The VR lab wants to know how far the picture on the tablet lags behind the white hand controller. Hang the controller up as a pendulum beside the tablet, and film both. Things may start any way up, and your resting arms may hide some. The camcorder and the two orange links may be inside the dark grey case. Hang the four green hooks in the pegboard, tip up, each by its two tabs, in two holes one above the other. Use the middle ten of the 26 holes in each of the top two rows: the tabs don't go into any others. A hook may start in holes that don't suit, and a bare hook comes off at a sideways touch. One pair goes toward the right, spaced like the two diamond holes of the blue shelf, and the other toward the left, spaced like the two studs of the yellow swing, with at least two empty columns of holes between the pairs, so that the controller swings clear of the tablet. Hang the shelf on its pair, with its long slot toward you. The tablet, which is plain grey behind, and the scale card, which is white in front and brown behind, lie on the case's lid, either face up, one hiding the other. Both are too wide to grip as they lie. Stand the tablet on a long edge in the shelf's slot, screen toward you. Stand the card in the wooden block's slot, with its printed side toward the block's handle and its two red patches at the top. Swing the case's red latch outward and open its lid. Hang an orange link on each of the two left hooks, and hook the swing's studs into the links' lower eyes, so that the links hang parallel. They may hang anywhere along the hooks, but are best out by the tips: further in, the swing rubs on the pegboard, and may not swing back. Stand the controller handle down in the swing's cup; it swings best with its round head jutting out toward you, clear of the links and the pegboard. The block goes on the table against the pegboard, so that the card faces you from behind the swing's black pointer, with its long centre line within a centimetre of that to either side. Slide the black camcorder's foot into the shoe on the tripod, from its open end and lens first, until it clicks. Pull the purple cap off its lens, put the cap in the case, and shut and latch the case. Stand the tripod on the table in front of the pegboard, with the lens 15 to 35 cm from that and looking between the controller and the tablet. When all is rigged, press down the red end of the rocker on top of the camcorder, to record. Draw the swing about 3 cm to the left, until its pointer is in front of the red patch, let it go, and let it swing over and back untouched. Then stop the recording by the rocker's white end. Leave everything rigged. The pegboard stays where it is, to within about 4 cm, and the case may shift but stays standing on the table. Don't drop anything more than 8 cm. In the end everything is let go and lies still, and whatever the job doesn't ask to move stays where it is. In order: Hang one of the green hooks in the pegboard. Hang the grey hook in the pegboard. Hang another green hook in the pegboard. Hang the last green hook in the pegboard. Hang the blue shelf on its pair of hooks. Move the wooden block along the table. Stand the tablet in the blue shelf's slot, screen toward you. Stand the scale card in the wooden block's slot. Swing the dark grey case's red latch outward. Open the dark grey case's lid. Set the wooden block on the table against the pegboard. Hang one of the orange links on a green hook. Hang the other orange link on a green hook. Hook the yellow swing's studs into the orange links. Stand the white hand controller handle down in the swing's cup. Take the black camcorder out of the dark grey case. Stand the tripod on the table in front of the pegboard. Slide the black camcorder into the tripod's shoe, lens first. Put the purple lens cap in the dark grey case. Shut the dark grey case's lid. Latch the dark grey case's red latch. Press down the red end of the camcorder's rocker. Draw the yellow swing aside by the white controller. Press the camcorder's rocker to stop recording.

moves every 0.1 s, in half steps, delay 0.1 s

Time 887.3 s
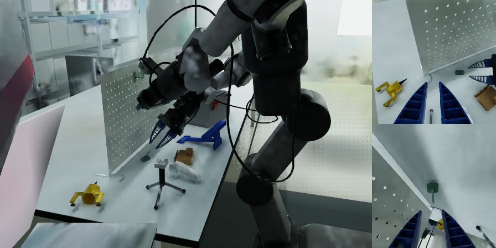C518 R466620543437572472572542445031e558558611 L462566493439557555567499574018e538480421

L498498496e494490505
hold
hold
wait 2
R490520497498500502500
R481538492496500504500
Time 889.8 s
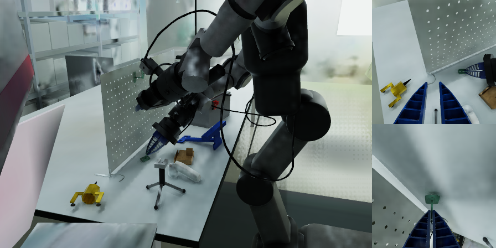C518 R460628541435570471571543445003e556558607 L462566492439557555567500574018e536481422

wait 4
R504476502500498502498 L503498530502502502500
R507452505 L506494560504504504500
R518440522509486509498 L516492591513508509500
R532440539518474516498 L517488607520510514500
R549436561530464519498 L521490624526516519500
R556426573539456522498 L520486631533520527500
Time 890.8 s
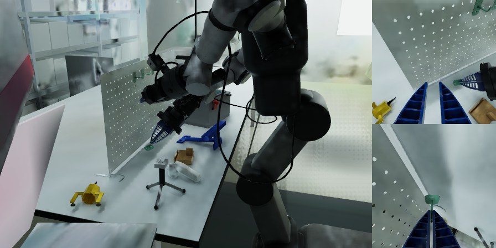C518 R468615549434568469575555463003e559551621 L464562516437540567572499569018e524489426

R549416585549452523498 L522494618535522528500e427608534
R546414592555452522498 L519496605535520528500e449622533
R534410595559454522498e507396588 L512498579533514525500
R530412597563456522498e511396571 L511498565528514521500
R522410598564460519498 L506502534513508511500
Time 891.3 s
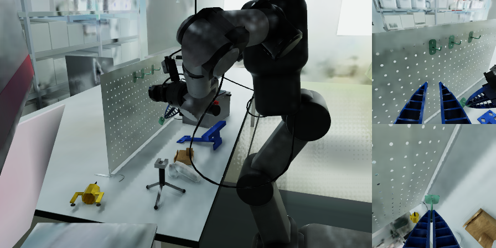C518 R479595573433570476565571528003e562528645 L468560542445502583583500555018e510511434

R517412601566464517498 L501504508
R509408602566468515498
R507410602566470513498
R496406599568474511498
R492406597569476509498e515430508
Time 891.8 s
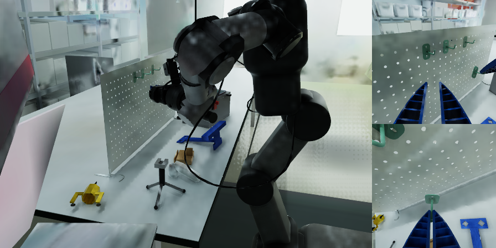C518 R483571603429570504540536585003e565502654 L468560543446500584584500554018e508515436

R480408579563478505498e506448501
R473414567557482504498
R467424546547482503498
R468438538540486500498
R478464518522494500498
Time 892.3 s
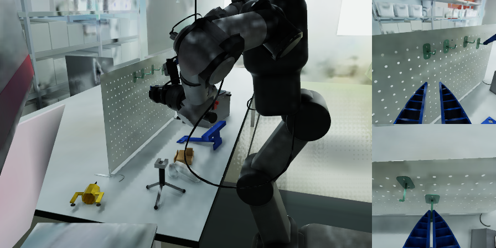C518 R477555617427565522525496597003e565492654 L468560543446500584584500554018e508515436

R490486501
hold
hold
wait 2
R492498501
R486500503500498502498
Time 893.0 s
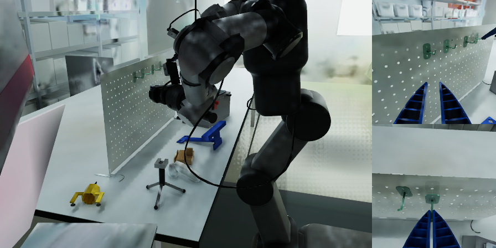C518 R475553617426564523525494597003e563491654 L468560543446500584584500554018e508515436

R486502503
R490504505
R494502503
hold
hold
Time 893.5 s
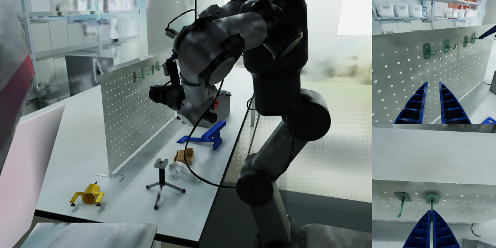C518 R474554618426563523525494597003e563491654 L468560543446500584584500554018e508515436

hold
R500500500500500500507
hold
R498502500
R496502500
R496504500
R496504500
R496504500
R496504502
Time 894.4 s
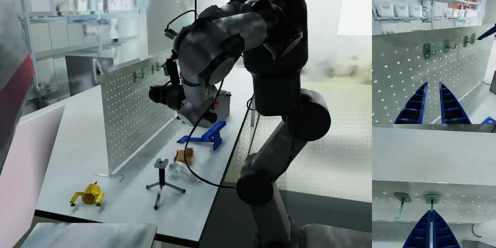C518 R473555618426563523525494597003e562492653 L468560543446500584584500554018e508515436

R498504500
R498504500
hold
hold
hold
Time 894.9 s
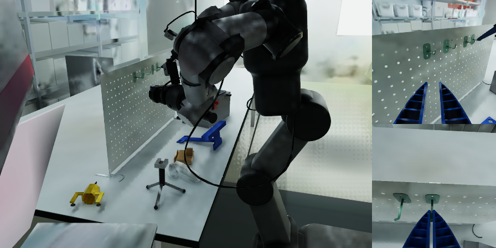C518 R473555618426563523524494597006e562492653 L468560543446500584584500554018e508515436

hold
R500500500498500500517
R500500500498500500517
R500498504500500500510
hold
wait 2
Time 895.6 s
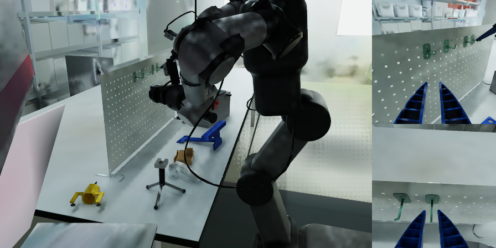C518 R473555618426563522524494597019e563491654 L468560543446500584584500554018e508515436

hold
R515486494
R531472491
R537464486
R537464486
R536510476495502488537
R533554468488502479537
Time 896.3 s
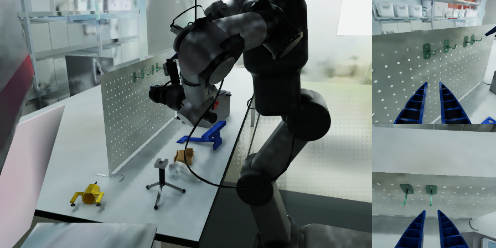C518 R482551615429567522525495597032e564490654 L468560543446500584584500554018e508515436

R540588460483504470523
R550608457480508460505
R553614450479508458500e456560484
R551616450479510458500e460570482
R555620448479510456500
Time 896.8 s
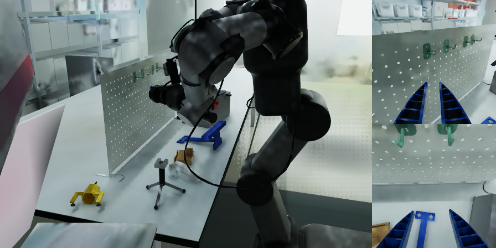C518 R494578604457589512531503595055e556499650 L468560543446500584584500554018e508515436

R555618448481510456500
R557618450483512454500
R555618450485512453500
R550608455486510459500e476580460
R548598459488510463500e484578459
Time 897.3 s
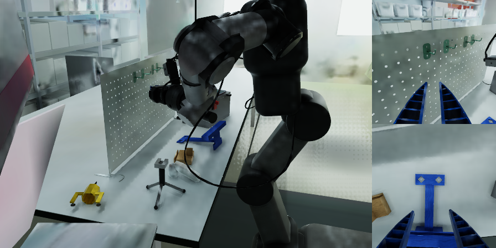C518 R508607591496600499541503591055e547515642 L468560543446500584584500554018e508515436

R541578468491508469500
R531564473493506475500
R517536486497504486500
R506512495
hold
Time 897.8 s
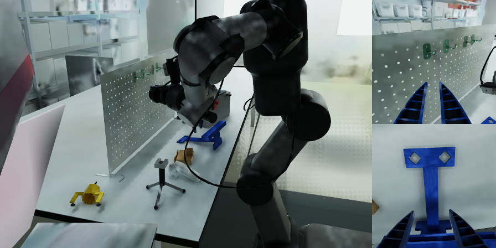C518 R514620585513599493545500589055e544527635 L468560543446500584584500554018e508515436

hold
hold
R506526495
R510550495
R516556496
R514548499500500500500
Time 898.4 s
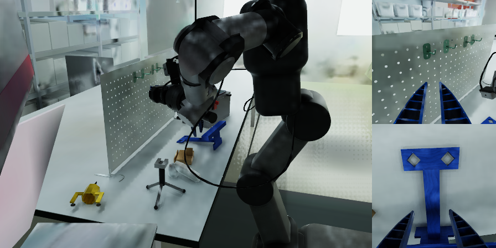C518 R515628585513599493545501589055e545530634 L468560543446500584584500554018e508515436

R510538497
R510532497
R504518498
R504506500
R502502500500500500460
